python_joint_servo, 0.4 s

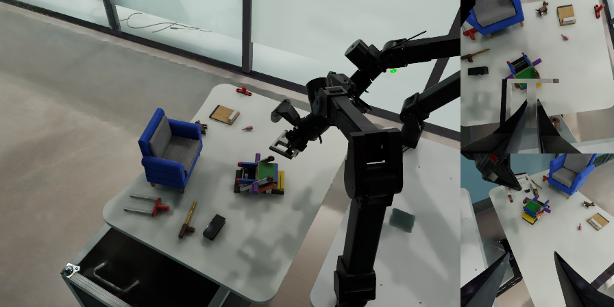R joints 1 56 31 -30 -40 -43, 233 -178 188, 40 65 -65, 85 -52 -1, 74. L joints -54 103 83 -49 -20 -42, 285 -3 189, 46 -7 -88, -15 -99 0, 14. Camera 58 757 1024, 32 -58 -75, -88 -48 0
right.servo_j([0.014, 0.981, 0.544, -0.521, -0.698, -0.747])
right.gripper.move(0.074)
left.servo_j([-0.949, 1.806, 1.456, -0.863, -0.356, -0.729])
left.gripper.move(0.014)

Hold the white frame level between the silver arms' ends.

left.servo_j([-0.927, 1.988, 1.528, -0.681, -0.324, -0.592])
left.gripper.move(0.000)
